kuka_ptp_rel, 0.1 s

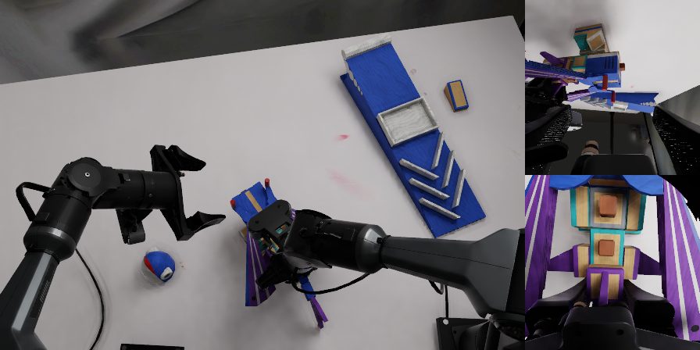R joints 62 99 -62 -4 49 34, 166 6 85, 9 14 -99, 52 -85 -7, 31. L joints 1 81 -54 -46 59 -92, 270 138 209, 20 -65 -74, 96 29 1, 99. Camera -4 -1 843, 42 6 -91, -8 -99 -10

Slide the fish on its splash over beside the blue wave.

R: PTP_REL {A1 0.62, A2 1.71, A3 -3.60, A4 -0.89, A5 4.70, A6 0.52}
R: GRIP(0.0)
L: GRIP(99.8)
